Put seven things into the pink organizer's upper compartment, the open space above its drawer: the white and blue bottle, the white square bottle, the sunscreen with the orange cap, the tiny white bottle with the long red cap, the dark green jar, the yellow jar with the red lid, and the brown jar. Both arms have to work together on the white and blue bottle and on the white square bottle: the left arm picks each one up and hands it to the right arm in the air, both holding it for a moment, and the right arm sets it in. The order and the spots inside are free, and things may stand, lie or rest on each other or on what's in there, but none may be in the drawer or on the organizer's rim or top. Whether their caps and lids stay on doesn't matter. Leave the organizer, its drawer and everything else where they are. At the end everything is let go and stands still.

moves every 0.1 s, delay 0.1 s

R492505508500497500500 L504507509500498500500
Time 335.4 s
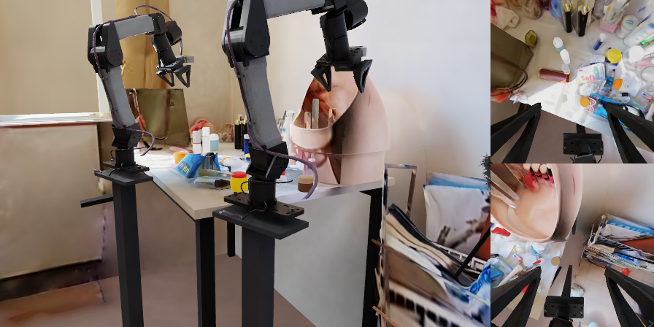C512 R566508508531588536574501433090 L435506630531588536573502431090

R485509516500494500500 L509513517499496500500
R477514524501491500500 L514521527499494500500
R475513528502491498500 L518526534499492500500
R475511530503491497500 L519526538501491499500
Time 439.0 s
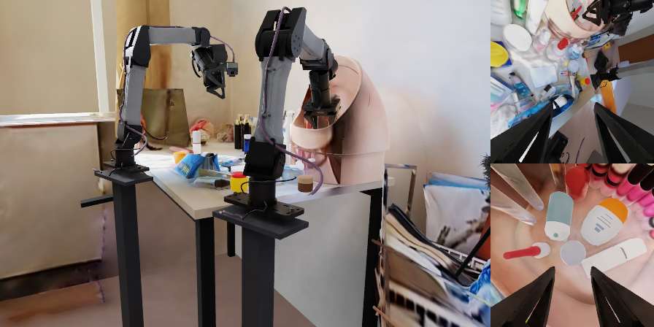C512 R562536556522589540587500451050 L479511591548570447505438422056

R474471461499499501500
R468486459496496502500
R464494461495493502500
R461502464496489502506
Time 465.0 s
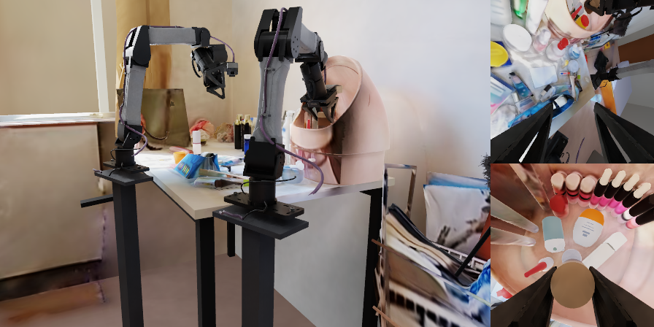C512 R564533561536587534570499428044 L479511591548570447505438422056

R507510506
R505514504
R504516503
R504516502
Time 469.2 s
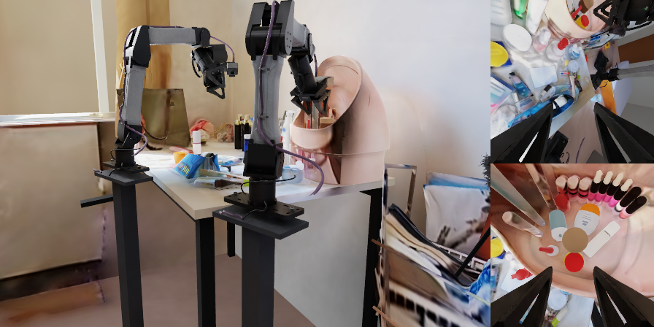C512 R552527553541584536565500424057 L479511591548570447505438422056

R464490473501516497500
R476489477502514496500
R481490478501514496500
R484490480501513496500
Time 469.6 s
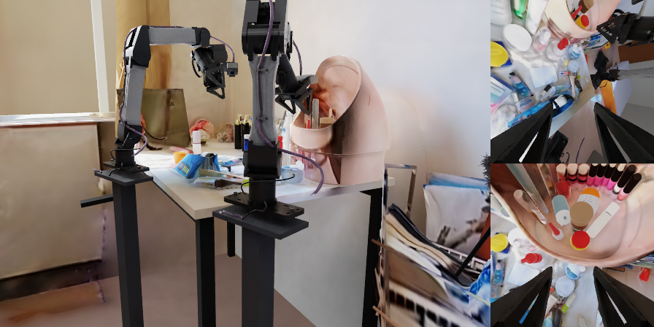C512 R542526549545583533559500419057 L479511591548570447505438422056

R482491481501511496500
R485490482501510497500
R491489483501509497500
R494489483501508497500
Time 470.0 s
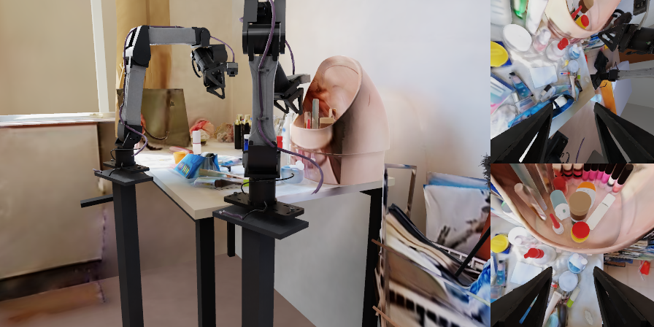C512 R536525547548582530553500415057 L479511591548570447505438422056

R494488485501507496500
R493488487501506496500
R493487487501506496500
R494487487502506496500
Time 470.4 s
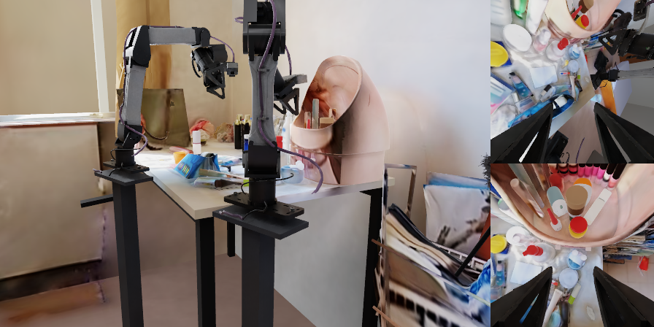C512 R533526545550582528549499413057 L479511591548570447505438422056

R495486488502505496500
R498486490502504497500
R500486490502504497500
R502486491502503497500
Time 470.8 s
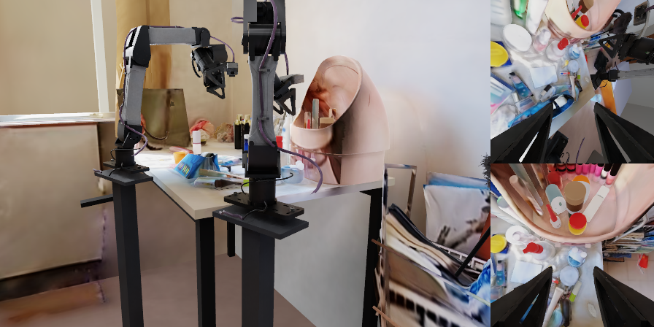C512 R532526545551582526547499412057 L479511591548570447505438422056

R502486492502502497500
R501486492502502496500
R501486492502502496500
R502486492501502497500
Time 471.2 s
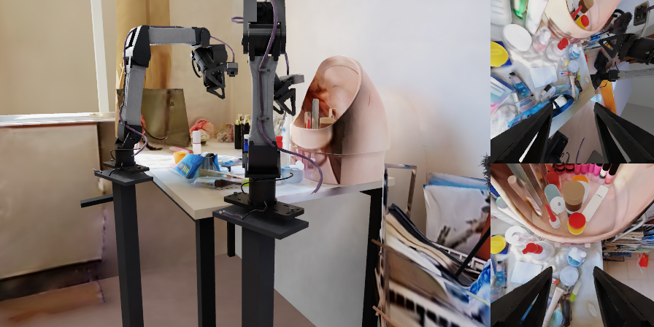C512 R532526544551582526547499412057 L479511591548570447505438422056

R502486492501502497500
R501486492501502497500
R502486493502502497500
R502486493502502497500
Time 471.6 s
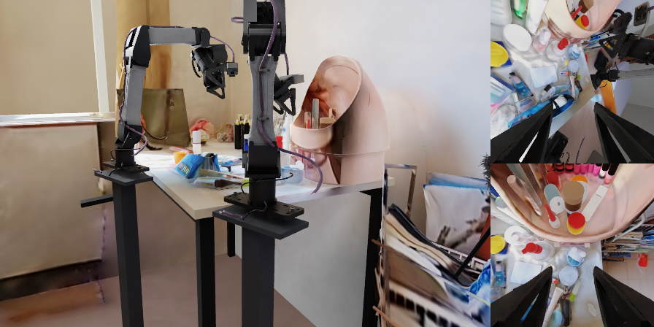C512 R532526544551582526547499412057 L479511591548570447505438422056

R502486494502502497500
R502486494502502497500
R501486494502502497500
R502486494502502497500
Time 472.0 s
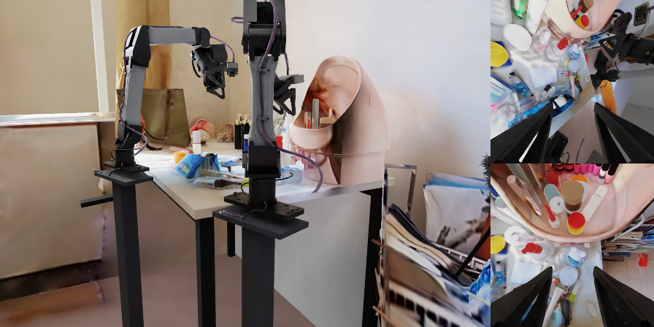C512 R532526544551582526547499412057 L479511591548570447505438422056

R502486494502502497500
R502486493502501497500
R501486493502501497500
R501486494502501497500
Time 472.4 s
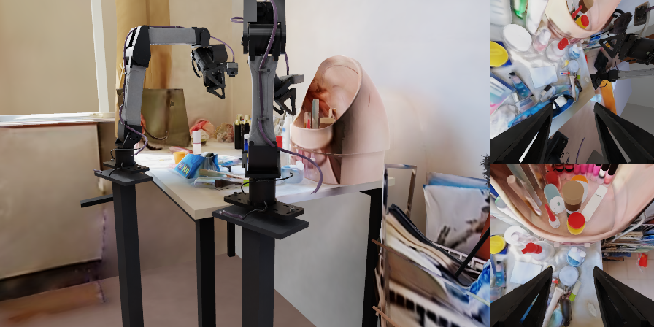C512 R532526544551582526547499412057 L479511591548570447505438422056

R502486494502501497500
R502486494502501497500
R502486494502501497500
R502486493502502497500
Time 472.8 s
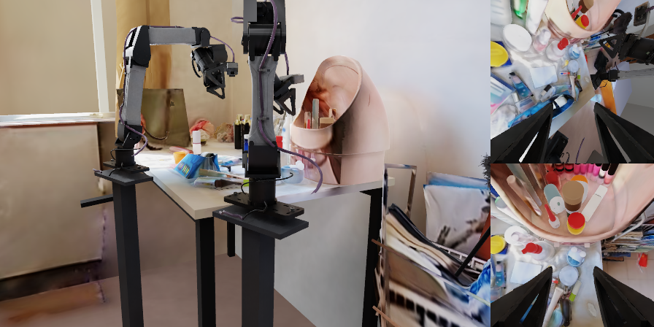C512 R532526544551582526547499412057 L479511591548570447505438422056

done
